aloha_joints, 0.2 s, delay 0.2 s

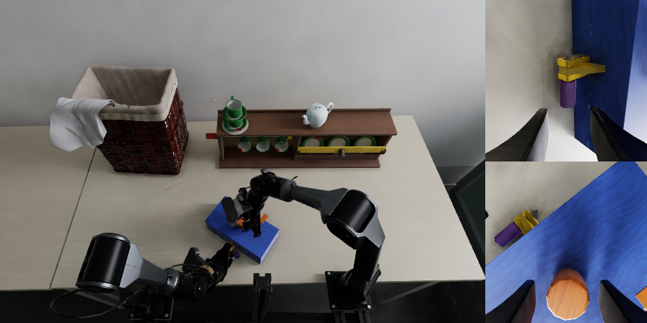R joints 48 108 -68 23 48 -72, 205 17 96, -9 31 -95, 97 25 -1, 48. L joints -97 88 -16 -87 -32 -56, 95 69 61, 52 -39 -76, 61 -46 65, 32. Camera -158 4 998, 55 0 -83, -3 -100 -3
[-1.688, 1.538, -0.272, -1.517, -0.566, -0.970, 0.32, 0.841, 1.892, -1.190, 0.397, 0.841, -1.254, 0.48]

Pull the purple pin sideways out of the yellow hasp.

[-1.688, 1.538, -0.272, -1.517, -0.566, -0.970, 0.32, 0.841, 1.895, -1.183, 0.416, 0.836, -1.258, 0.23]
